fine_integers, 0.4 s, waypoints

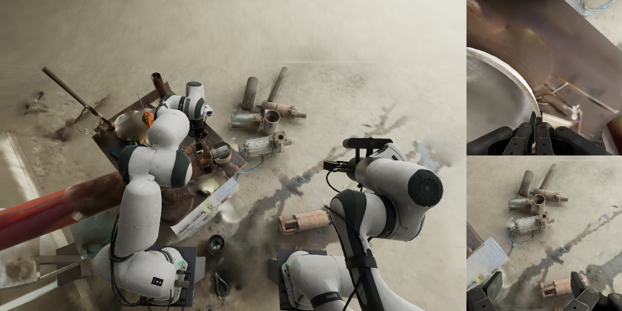R 351 -368 410, 50 0 -86, -1 -100 -1, 89. L 631 225 36, -33 9 -94, -17 -99 -4, 4. Camera 55 -12 1121, 41 2 -91, 2 -100 -2
35118,-36832,40992,-30260,158,-8176,8920,63110,22528,3631,-30226,2428,5256,386

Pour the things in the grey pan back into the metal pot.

35120,-36831,40991,-30260,157,-8176,8920,63664,22575,2118,-30223,2442,5313,2715
